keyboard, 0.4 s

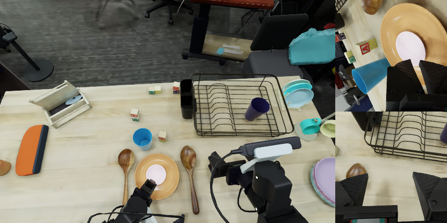R 200 588 167, -13 59 80, 99 0 17, 81. L -57 723 74, 36 69 63, -34 72 -60, 14. Camera 777, 0 88 47, 100 0 0

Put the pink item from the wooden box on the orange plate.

R> x1 L> a55 r47 w3 k2 q18 l12 z23
